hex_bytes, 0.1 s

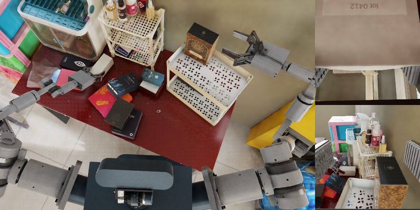R 258 779 514, -83 13 54, 54 -3 84, 74. L -333 1287 660, 43 60 68, -84 -1 54, 55. Camera 1334, 0 94 33, 100 0 0

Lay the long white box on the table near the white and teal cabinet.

8008008008008008000E58107FF80C800800800D54
